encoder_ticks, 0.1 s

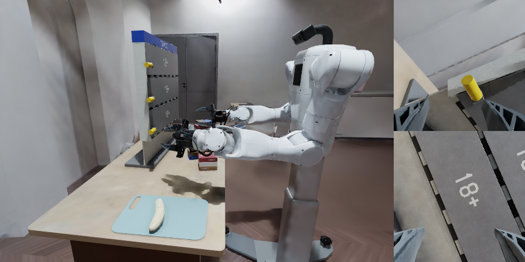R joints -104 -56 85 -110 -34 2 2, 511 -239 210, 97 23 -3, 13 -40 91, 67. L joints 81 -101 -107 -96 -50 43 -5, 581 146 199, 92 -38 -9, -9 -43 90, 51. Camera 317 903 447, 17 -95 -27, -98 -17 0
863,1408,3020,795,1662,2073,2068,67,2975,893,827,955,1475,2541,1989,51

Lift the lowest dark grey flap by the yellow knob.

882,1464,3014,820,1616,2030,2072,66,2928,897,819,1016,1349,2558,2044,50
